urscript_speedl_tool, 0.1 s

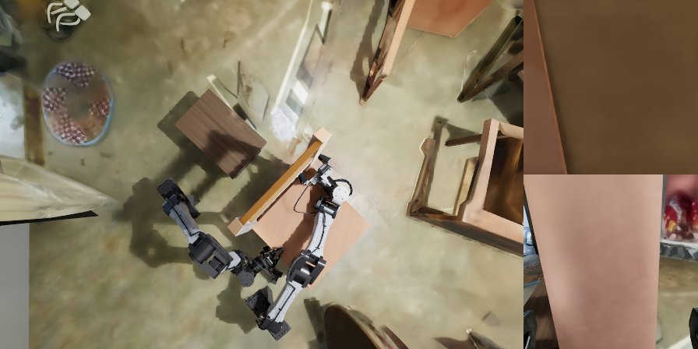R 173 1170 149, -67 -3 74, 74 3 67, 97. L 75 1281 -205, 81 1 59, -4 100 4, 97. Camera 1667, 0 100 8, 100 0 0

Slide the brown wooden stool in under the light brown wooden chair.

speedl(in_tool([-0.005, -0.007, -0.121, 0.00, 0.00, 0.00]), a=5) # right
rq_move(1) # right
speedl(in_tool([-0.026, 0.000, -0.118, 0.02, 0.33, -0.03]), a=5) # left
rq_move(0) # left
